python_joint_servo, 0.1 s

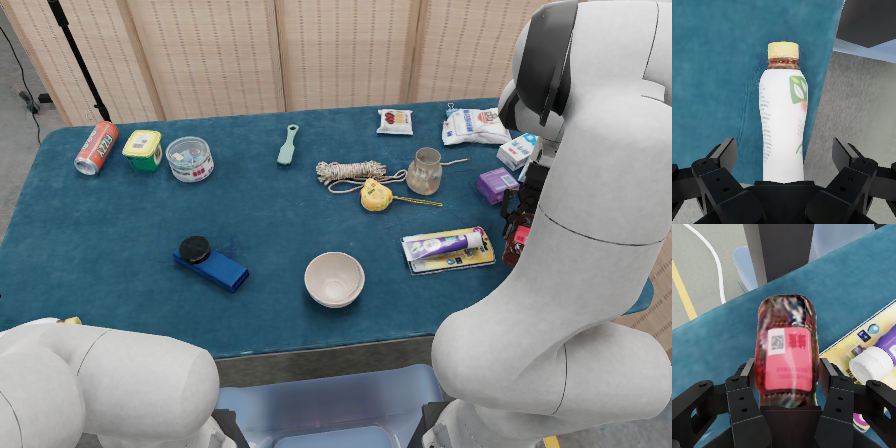R joints -8 22 -16 -124 7 110 132, 370 -412 78, -51 26 -82, 45 89 0, 52. L joints -10 -34 76 -155 47 133 55, 194 571 132, 0 -4 -100, -96 -28 1, 85. Camera -200 0 871, 62 -3 -79, -4 -100 0
right.servo_j([-0.147, 0.390, -0.280, -2.166, 0.129, 1.926, 2.303])
right.gripper.move(0.052)
left.servo_j([-0.172, -0.598, 1.334, -2.711, 0.815, 2.323, 0.959])
left.gripper.move(0.085)

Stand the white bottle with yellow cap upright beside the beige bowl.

right.gripper.move(0.012)
left.servo_j([-0.195, -0.575, 1.360, -2.702, 0.846, 2.362, 0.975])
